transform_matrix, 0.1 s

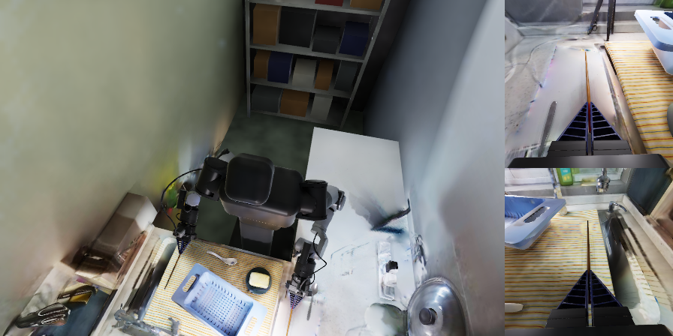R 198 -360 64, 85 1 -52, 0 -100 -2, 6. L 298 233 35, 85 -10 -52, -11 -99 2, 7. Camera 563 111 1373, -59 -15 -79, -25 97 0
right matrix: 0.519 -0.001 0.855 0.198 -0.016 -1.000 0.009 -0.360 0.855 -0.019 -0.519 0.064; gripper: 0.006
left matrix: 0.522 -0.108 0.846 0.298 -0.040 -0.994 -0.102 0.233 0.852 0.020 -0.523 0.035; gripper: 0.007

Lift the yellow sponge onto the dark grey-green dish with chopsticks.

right matrix: 0.523 -0.009 0.852 0.200 -0.016 -1.000 -0.001 -0.360 0.852 -0.013 -0.523 0.053; gripper: 0.000
left matrix: 0.511 -0.109 0.852 0.297 -0.050 -0.994 -0.097 0.236 0.858 0.007 -0.514 0.025; gripper: 0.000
